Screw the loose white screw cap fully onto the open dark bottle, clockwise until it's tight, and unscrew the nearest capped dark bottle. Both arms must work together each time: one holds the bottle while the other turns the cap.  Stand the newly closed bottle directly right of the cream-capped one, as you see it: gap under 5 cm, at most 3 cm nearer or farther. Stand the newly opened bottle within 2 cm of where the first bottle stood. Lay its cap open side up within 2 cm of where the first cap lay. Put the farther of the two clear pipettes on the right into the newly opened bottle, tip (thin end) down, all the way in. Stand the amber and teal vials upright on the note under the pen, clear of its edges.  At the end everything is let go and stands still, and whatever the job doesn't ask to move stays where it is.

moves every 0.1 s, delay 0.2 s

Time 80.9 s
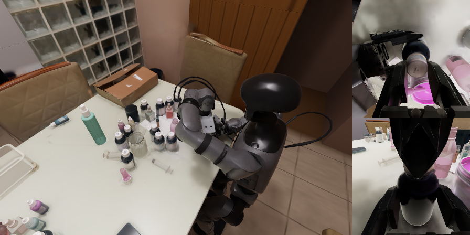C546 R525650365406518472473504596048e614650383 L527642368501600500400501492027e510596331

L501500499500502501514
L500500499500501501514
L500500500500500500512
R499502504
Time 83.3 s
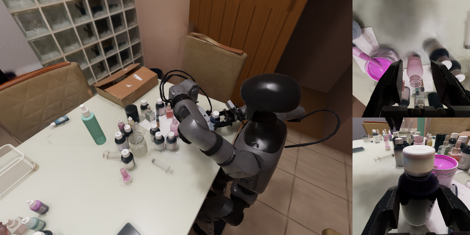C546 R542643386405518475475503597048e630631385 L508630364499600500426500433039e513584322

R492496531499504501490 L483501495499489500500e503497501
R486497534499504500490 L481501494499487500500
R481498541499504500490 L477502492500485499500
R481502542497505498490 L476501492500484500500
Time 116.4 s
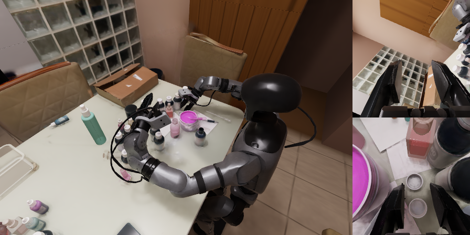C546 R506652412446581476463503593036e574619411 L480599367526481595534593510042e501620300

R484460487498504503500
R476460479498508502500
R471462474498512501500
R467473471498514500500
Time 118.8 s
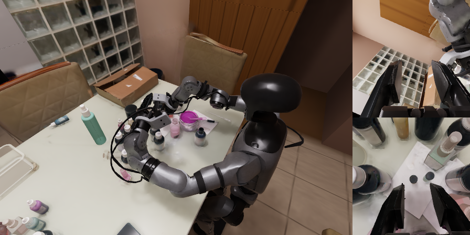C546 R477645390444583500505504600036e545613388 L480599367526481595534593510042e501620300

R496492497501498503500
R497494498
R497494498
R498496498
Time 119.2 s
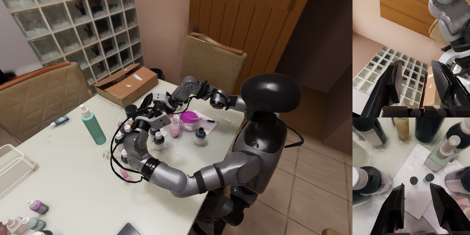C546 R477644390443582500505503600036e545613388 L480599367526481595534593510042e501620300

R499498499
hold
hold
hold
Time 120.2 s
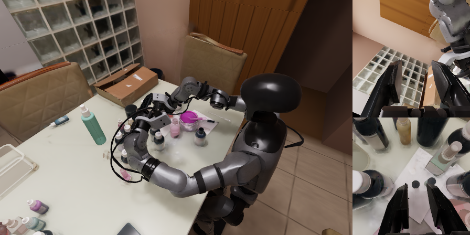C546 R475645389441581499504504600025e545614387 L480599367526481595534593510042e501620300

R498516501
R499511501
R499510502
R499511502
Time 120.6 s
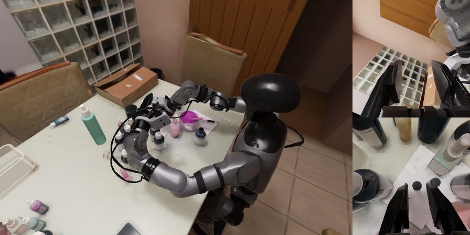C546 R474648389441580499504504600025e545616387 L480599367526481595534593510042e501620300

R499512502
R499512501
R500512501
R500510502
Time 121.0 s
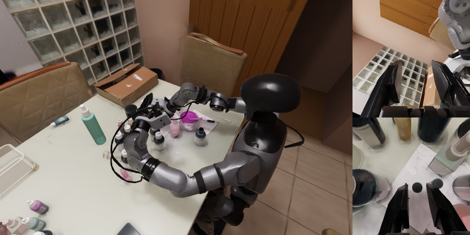C546 R474651389441580499504504600025e545617387 L480599367526481595534593510042e501620300

R501507502
R501505501
R501503501
R501503501
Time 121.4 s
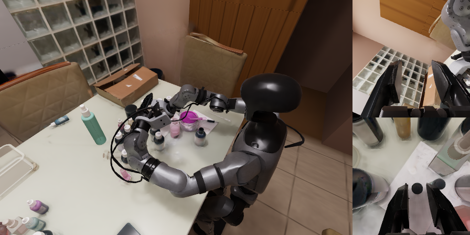C546 R474652390441581500504504600025e545618386 L480599367526481595534593510042e501620300

R501503501
R501503501
R501502500
hold
hold
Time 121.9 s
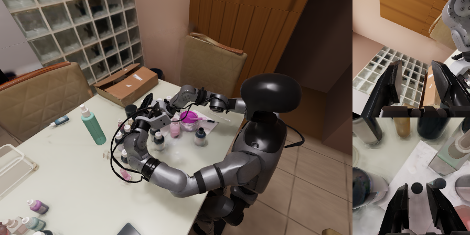C546 R474653390441581500504503600025e545618386 L480599367526481595534593510042e501620300

hold
hold
R500500500500500500475
R500500499500500500475
R503489500500500500487
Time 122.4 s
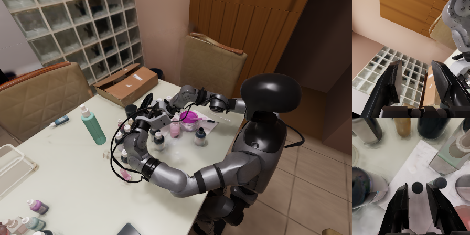C546 R474653390441581500504503600013e545618386 L480599367526481595534593510042e501620300

R506477500499499500487
R514471503499497500487
R518468505499495501490
R525471508499492501490
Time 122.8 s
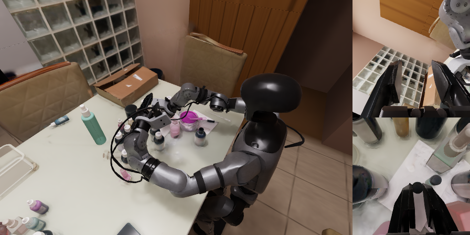C546 R476648391442581501504502600013e546617389 L480599367526481595534593510042e501620300

R530477511498491499490
R531481512498491499490
R531485511498492499490
R532489513498493499490
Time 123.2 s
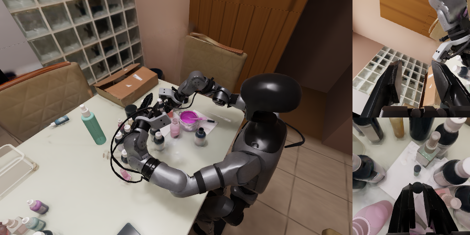C546 R485639397441581497497502600013e552614397 L480599367526481595534593510042e501620300

R534491515498494499490
R522495506498495499490
R522501507498496500490
R525505510497496500490
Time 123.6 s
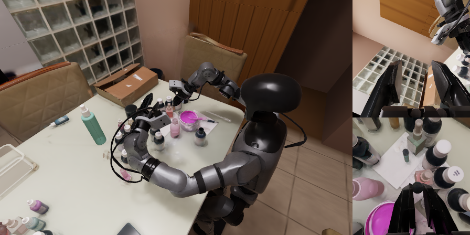C546 R496635404442581495493501600013e562612406 L480599367526481595534593510042e501620300

R532505520498498501490e541496519
R519501510498498502490e529492512
R519507504497497502490
R523513503496496501490
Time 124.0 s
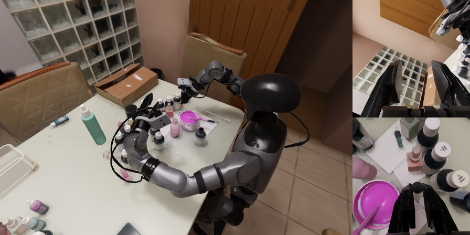C546 R506637411443582494491500600013e572612411 L480599367526481595534593510042e501620300

R532515512498498502490
R519507506498497503490
R515506503498497504490
R513506503499497504490
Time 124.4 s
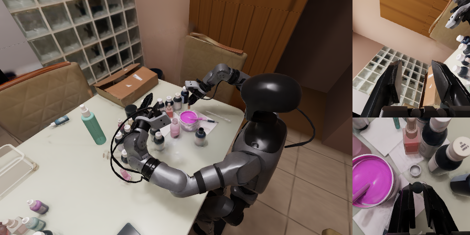C546 R516644413445583490487503599013e583613413 L480599367526481595534593510042e501620300

R517510508
R511505506500499504490
R506501506500499504490
R503501506500500503490
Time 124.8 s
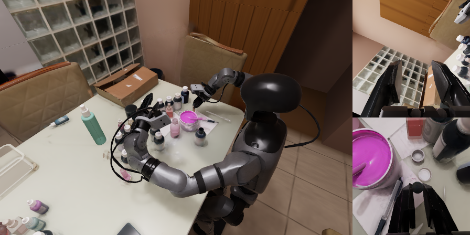C546 R521649412445583487484504599013e590614413 L480599367526481595534593510042e501620300

R500502505500501503490
R500504506500502502490
R500504506501502502490
R499503507501502502490
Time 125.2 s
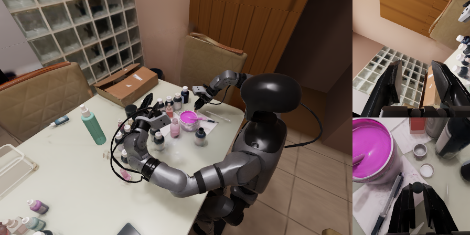C546 R523652412444582485481505598013e593615413 L480599367526481595534593510042e501620300

R500505506
R500504506500502502490
R499502505500502502490
R500500505
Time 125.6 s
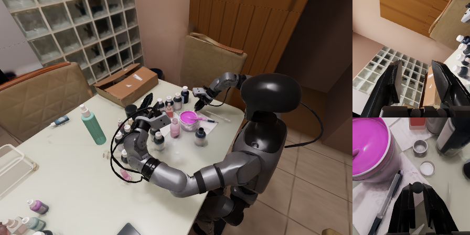C546 R523654413444581486481504598013e594616413 L480599367526481595534593510042e501620300

R501500505
R501500505
R501500505
R501500505
R501500505
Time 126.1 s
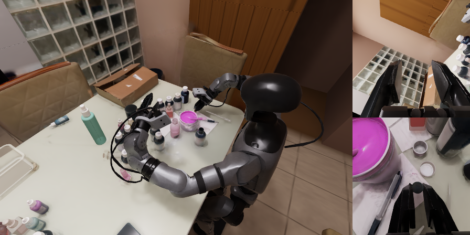C546 R523654413443581486481504598013e594616413 L480599367526481595534593510042e501620300

R501500504
R501500503
R501500502
hold
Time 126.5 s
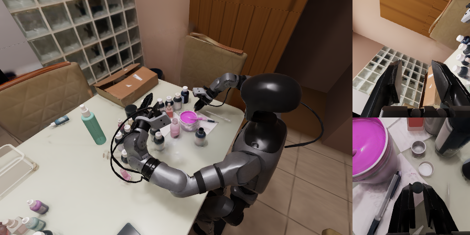C546 R523654413442581486482504598013e594616413 L480599367526481595534593510042e501620300

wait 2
R500500501500501500523
R500500501500501500523
R500500500500500500518
R497497498
R497497498
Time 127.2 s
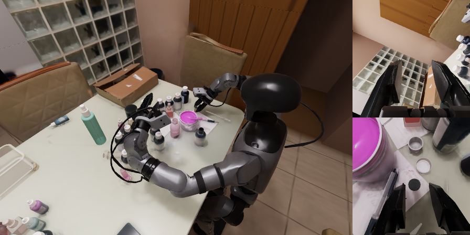C546 R524655415443582488484504599035e595616413 L480599367526481595534593510042e501620300

R497497499
R498498499
R500489499
R503480500
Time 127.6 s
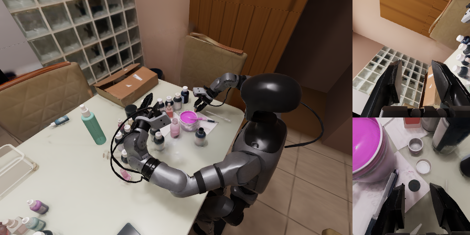C546 R523654414443581487484504599035e594615413 L480599367526481595534593510042e501620300

R496474498499502501500
R488473494498504501500
R473474490497507501500
R465474490497510500500
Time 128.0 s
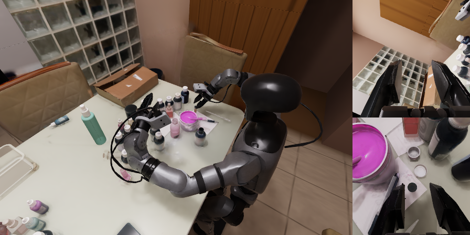C546 R521645414441580489484502599035e591613413 L480599367526481595534593510042e501620300

R463480489496511499500
R467485491497511498500
R475490492498508498500
R474491490499508498500e472487491
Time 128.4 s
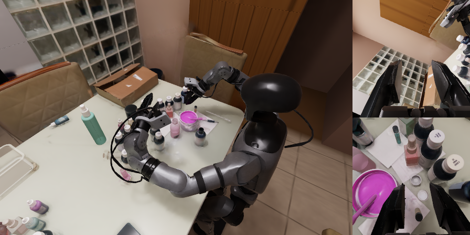C546 R507637411438578494496504600035e577612412 L480599367526481595534593510042e501620300

R470491489499509499500e472484488
R470494486498507498500
R470500485498509498500
R468500487500511498500
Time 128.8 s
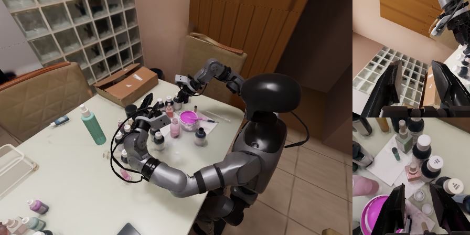C546 R496632407438578500505504600035e565608407 L480599367526481595534593510042e501620300

R470500486500509499500
R471504488501511500500
R473509490501513500500
R473510489501512501500
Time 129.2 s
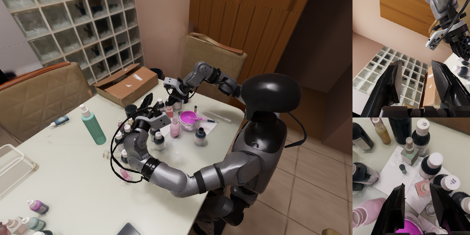C546 R486633403439579508517503599035e555607400 L480599367526481595534593510042e501620300

R483503494501508501500
R487505498502507501500
R489507499502507500500
R489509496502506501500
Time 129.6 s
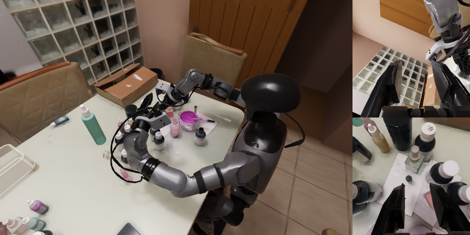C546 R479636400440579514529504596035e549608394 L480599367526481595534593510042e501620300

R491507498503505501500
R492504498503504501500
R493506497502503500500
R494505499502503500500
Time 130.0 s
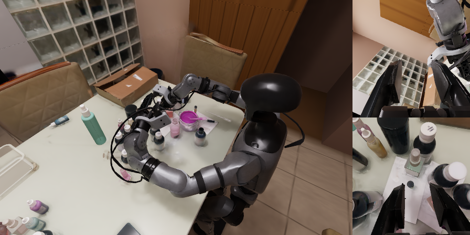C546 R475640399440578518535505594035e547609391 L480599367526481595534593510042e501620300

R493502498503502501500
R493502497503502501500
R495500497503501500500
R497498498
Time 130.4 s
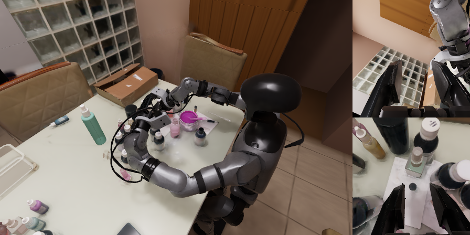C546 R474642399442579521539505592035e546609389 L480599367526481595534593510042e501620300

R498496499
R498497499503499501500
R499497499503499500500
R498496497503498501500
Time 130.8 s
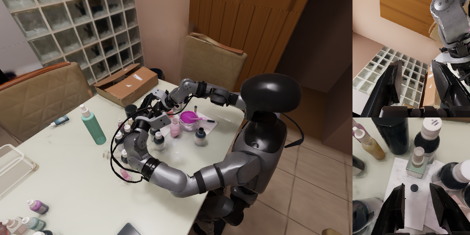C546 R473643399442579522541505591035e545609387 L480599367526481595534593510042e501620300

R500499499
R499498498
hold
hold
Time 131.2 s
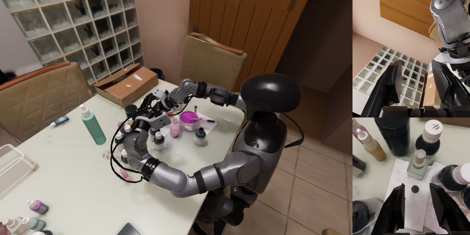C546 R473642398441577523539503592035e545609387 L480599367526481595534593510042e501620300

hold
hold
R500507499499500500492
R500515499499500500492
R500514499499500500495
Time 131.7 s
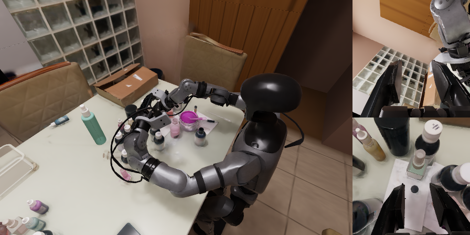C546 R473642399441578523539502592032e545610388 L480599367526481595534593510042e501620300

R500514500
R500513500
R500516500
R499510500
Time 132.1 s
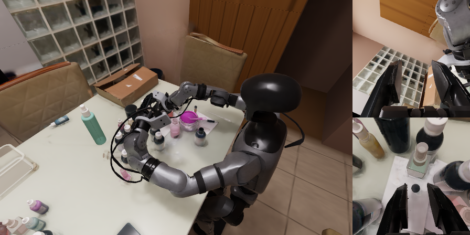C546 R473647398442578522539503592028e545612388 L480599367526481595534593510042e501620300

R499509500
R500509500
R500511500
R500510499
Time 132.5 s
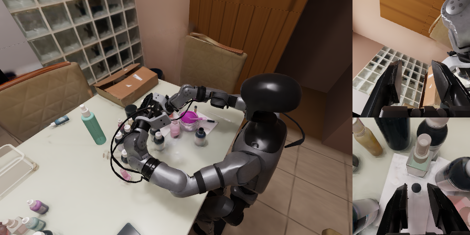C546 R473650399441578522539503592028e546614389 L480599367526481595534593510042e501620300

R500510500
R500509500
R499506500
R499504499
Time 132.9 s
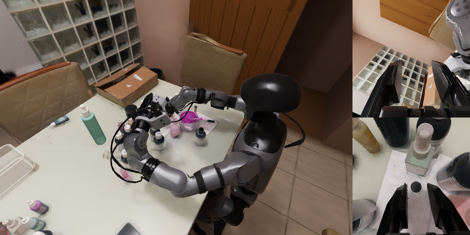C546 R473652399441578522540503592027e546616389 L480599367526481595534593510042e501620300

R500503500
hold
hold
hold
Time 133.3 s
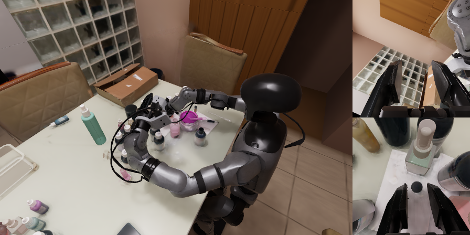C546 R473653398441578522539503592027e546616388 L480599367526481595534593510042e501620300

hold
hold
hold
hold
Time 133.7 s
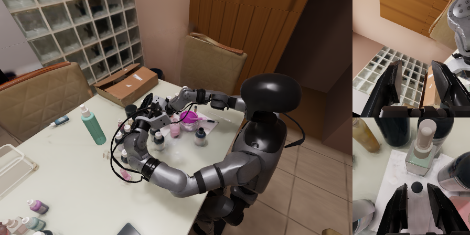C546 R473653398441578523539503592027e546616388 L480599367526481595534593510042e501620300

hold
R500500500500500500472
R500500499500500500472
R500489499500500500485
R501477499500500500486
R507468499500495500486
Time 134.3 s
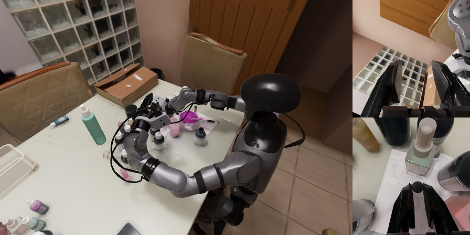C546 R473653399441578523540503592014e546615389 L480599367526481595534593510042e501620300

R513466500499492500490
R525465500499484500490
R534465496499478500490
R539470498499478500490
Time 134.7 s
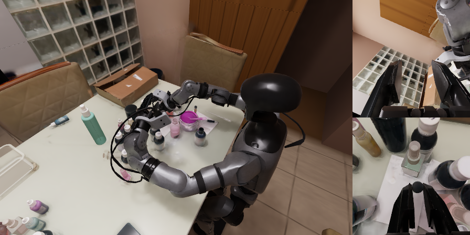C546 R477642400440578520534502594014e550612394 L480599367526481595534593510042e501620300

R539478497499480499490
R537482498498483500490e524500520
R538485503498486500490e527501519
R538488505498487501490
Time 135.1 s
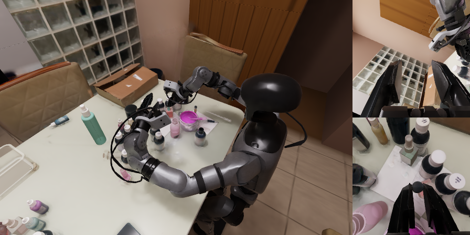C546 R490634403438578508514501599014e559611404 L480599367526481595534593510042e501620300

R539490509498489501490
R539496506498490500490
R540499507500492500490e541498514
R539500505500493501490e543497511
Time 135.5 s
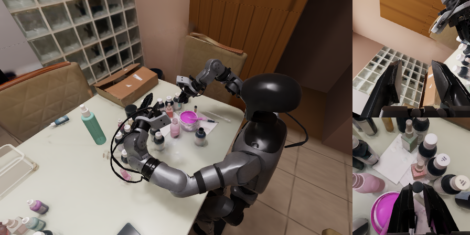C546 R504631406438578498501504600014e571611410 L480599367526481595534593510042e501620300

R538505501500493501490
R536511494499492501490
R530508497500494502490
R525511499500494504490e542500497
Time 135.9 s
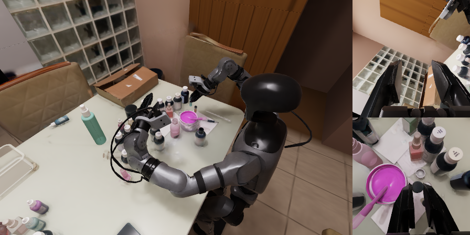C546 R519635407440580493494504600014e585612413 L480599367526481595534593510042e501620300

R521517502500494504490e542498494
R514513504501496503490
R505512501501495504490
R502511506501497504490
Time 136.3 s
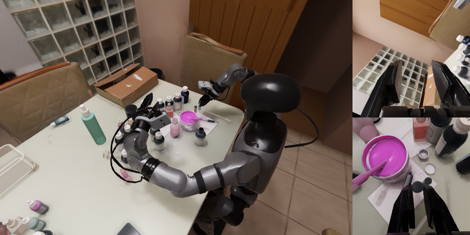C546 R528643407440579488487506599014e598613412 L480599367526481595534593510042e501620300

R505516510501498502490
R502510509502499503490
R501508508
R501507506
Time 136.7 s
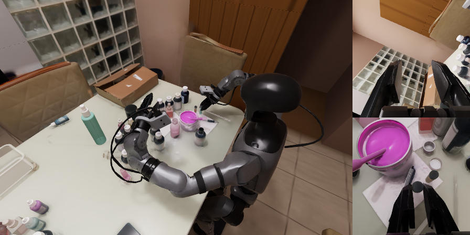C546 R530648408439578485483506598014e602615411 L480599367526481595534593510042e501620300

R500506506
R500507504
R500507504
R501507504
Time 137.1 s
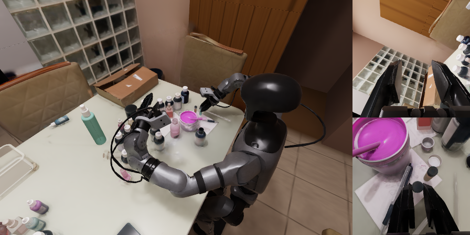C546 R530651408438577486483504598014e603616410 L480599367526481595534593510042e501620300

R502508504
R502505503
R501502503
R501501503
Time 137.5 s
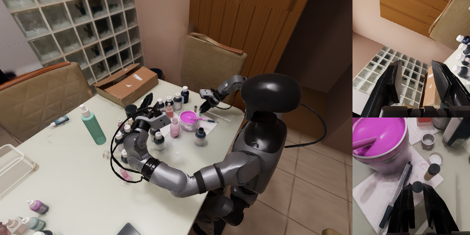C546 R530653409438577486483504598014e604618410 L480599367526481595534593510042e501620300

R501501503
R501501503
R501500503
R501500503
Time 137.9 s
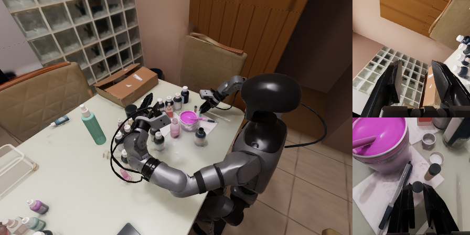C546 R530653409438577486482504598014e604618410 L480599367526481595534593510042e501620300

R501500503
R501500502
hold
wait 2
R501500501500500499522
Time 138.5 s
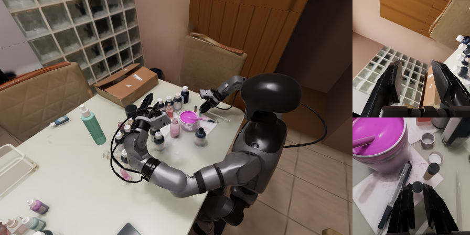C546 R530653409438577486483504598014e604618410 L480599367526481595534593510042e501620300

R501500501500500499522
R500500500500500499518
hold
hold
hold
